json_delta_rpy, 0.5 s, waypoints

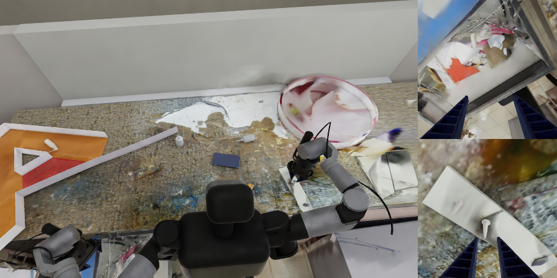R 284 -421 58, 1 -1 -100, -57 -82 0, 27. L -4 548 68, -1 0 -100, 81 -58 -1, 64. Camera -183 46 1166, 57 -3 -82, -8 -100 -2

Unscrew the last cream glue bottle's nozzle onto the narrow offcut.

{"right": {"position": {"x": -56.7, "y": -14.5, "z": 17.2}, "rotation": {"roll": 0.7, "pitch": -0.3, "yaw": -31.6}, "grip": 0.28}, "left": {"position": {"x": 0.2, "y": 0.1, "z": 0.0}, "grip": 0.61}}
